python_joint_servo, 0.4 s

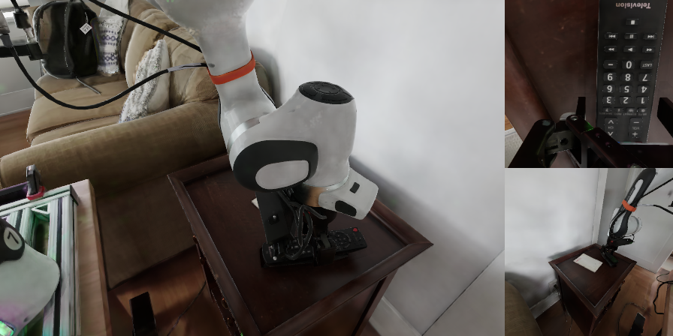R joints -12 33 -1 -132 1 170 4, 507 -118 38, 5 -2 -100, 32 95 0, 73. Camera 258 -366 530, 33 69 -64, 89 -45 -3
arm.servo_j([-0.205, 0.583, -0.020, -2.309, 0.025, 2.968, 0.063])
arm.gripper.move(0.073)

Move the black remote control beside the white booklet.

arm.gripper.move(0.030)
